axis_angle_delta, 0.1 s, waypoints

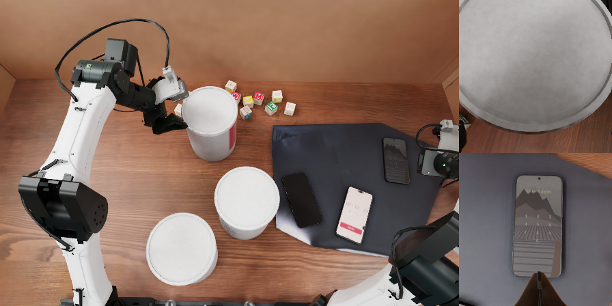R 385 -543 145, 48 -4 -88, -11 -99 -1, 0. L 473 100 220, 16 -65 -75, -96 -29 4, 87. Camera 75 -44 856, 41 2 -91, 3 -100 -1

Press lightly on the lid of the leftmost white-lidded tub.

right position: 0.0 0.1 0.0; rotation: 0.19 -0.41 -0.89 0.5
left position: -0.1 -4.0 2.0; rotation: -0.14 -0.28 0.95 6.1; gripper: 6.4
